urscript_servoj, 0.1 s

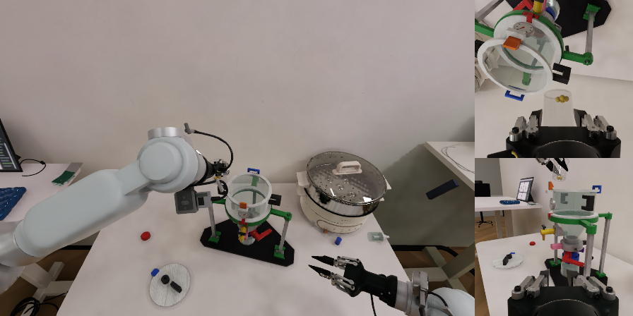R joints -59 7 -17 101 58 30 -32, 394 -214 200, 48 84 -26, 87 -50 0, 28. L joints -5 -54 29 -114 50 -22 82, 573 60 382, 70 -18 -70, 3 98 -22, 49. Camera 100 -9 833, 76 2 -65, 2 -100 -1
servoj([-1.0351, 0.1276, -0.3025, 1.7622, 1.0207, 0.5213, -0.5532]) # right
rq_move(175) # right
servoj([-0.0872, -0.9338, 0.5141, -1.9822, 0.8752, -0.3823, 1.4369]) # left
rq_move(116) # left

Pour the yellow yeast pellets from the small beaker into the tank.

rq_move(172) # right
servoj([-0.2486, -1.0376, 0.6472, -1.9416, 0.7764, -0.1907, 1.5337]) # left
rq_move(236) # left
